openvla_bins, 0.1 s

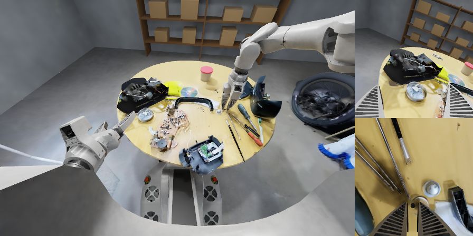R 289 -63 779, 0 63 77, -97 -18 15, 18. L -229 5 515, 1 -47 88, 94 -30 -17, 119. Base. Head 0 50. Camera 572, 0 -64 -76

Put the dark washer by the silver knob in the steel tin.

128 129 128 128 128 127 29 128 128 128 128 128 128 253 128 128 128 128 128
